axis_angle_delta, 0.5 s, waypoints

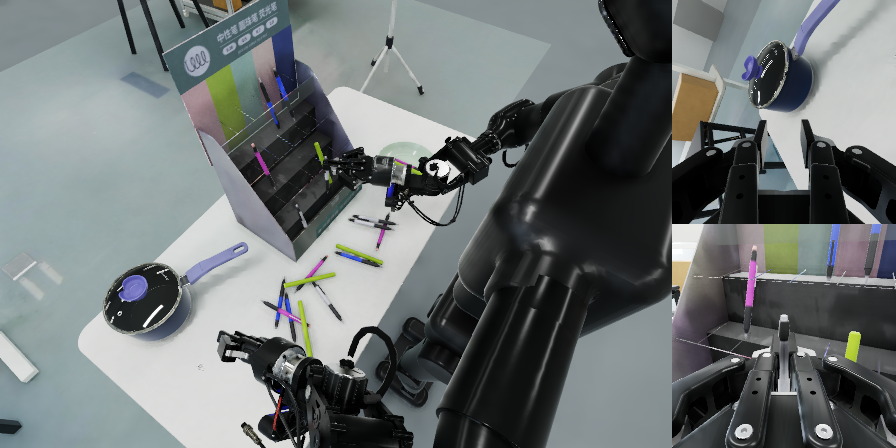R 471 -37 203, 91 40 -6, 40 -91 -1, 9. L 365 414 204, 87 8 -49, -39 -50 -77, 31. Camera 103 451 860, 32 -45 -84, -82 -58 0

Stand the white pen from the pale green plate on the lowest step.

right position: -0.3 0.0 -6.7; rotation: 0.03 1.00 -0.04 7.1; gripper: 0.0
left position: 0.0 0.0 0.0; rotation: -0.53 -0.35 -0.77 0.1; gripper: 3.0
